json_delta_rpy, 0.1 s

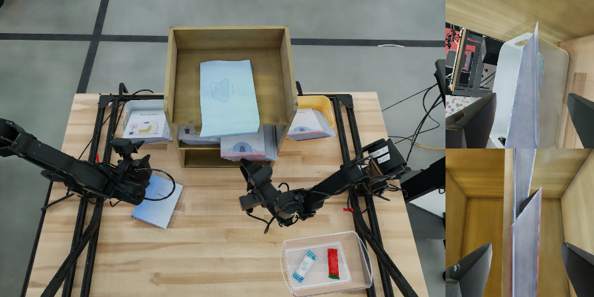R 23 -47 185, 80 60 -1, 0 1 100, 55. L 101 273 128, 84 -39 -39, -48 -17 -86, 55. Camera -304 10 1029, 41 1 -91, 0 -100 -1

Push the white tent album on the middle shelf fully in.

{"right": {"position": {"x": 0.1, "y": -3.4, "z": 7.2}, "grip": 0.69}, "left": {"grip": 0.69}}
